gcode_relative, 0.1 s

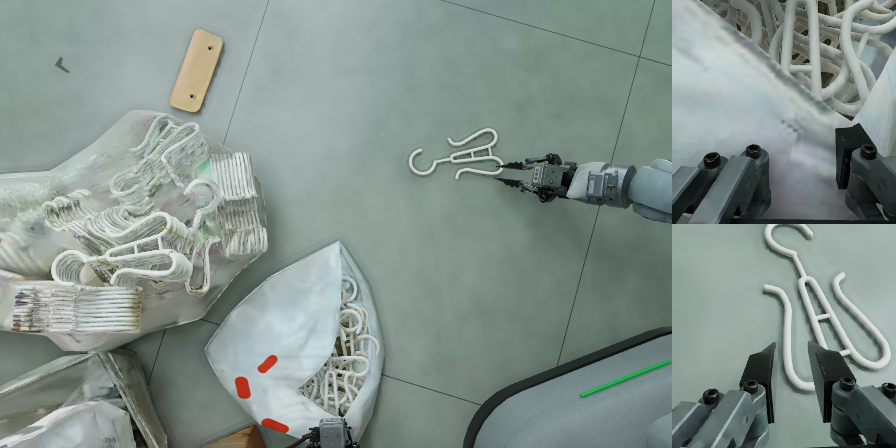R 434 -7 41, 46 56 -69, 86 -47 20, 22. L 132 483 81, 39 -12 -91, -32 -95 -1, 26. Camera 394 368 1111, 6 -3 -100, -38 -93 0

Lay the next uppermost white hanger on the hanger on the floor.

T1 G91 G1 X0.0 Y0.0 Z0.0 A0.0 B0.0 C0.0 S21.9
T2 G91 G1 X0.0 Y0.0 Z0.0 A0.0 B0.0 C0.0 S12.3
